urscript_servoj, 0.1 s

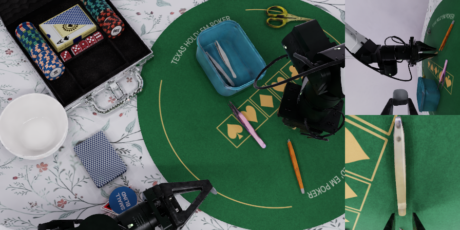R joints 23 110 68 -49 -1 43, 303 -272 20, -1 0 -100, -34 -94 1, 20. L joints -78 119 44 75 -17 90, 155 -80 136, 50 -87 0, 0 0 -100, 17. Camera -16 6 879, 36 -5 -93, -1 -100 5
servoj([0.3985, 1.9116, 1.1859, -0.8555, -0.0111, 0.7438]) # right
rq_move(201) # right
servoj([-1.3617, 2.0830, 0.7605, 1.3164, -0.3053, 1.5671]) # left
rq_move(210) # left

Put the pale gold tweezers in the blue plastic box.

servoj([0.3966, 1.9325, 1.1746, -0.8188, -0.0161, 0.7376]) # right
rq_move(199) # right
rq_move(214) # left
